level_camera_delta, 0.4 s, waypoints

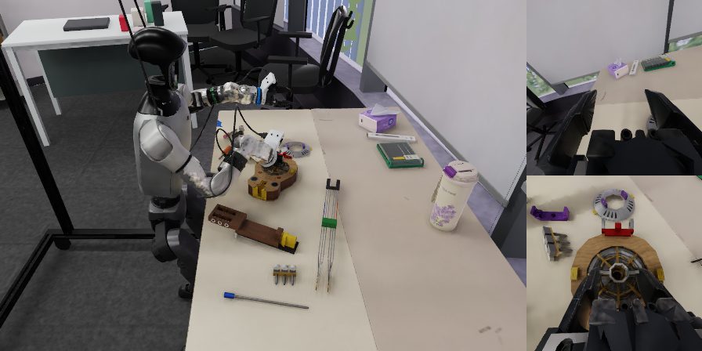R 41 713 1040, 30 71 64, 90 0 -43, 48. L 95 591 1299, 97 14 22, 17 29 -94, 69. Camera 768, 0 59 81, 100 0 0

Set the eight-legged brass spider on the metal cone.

R500500499500501500514 L500500500500500500499
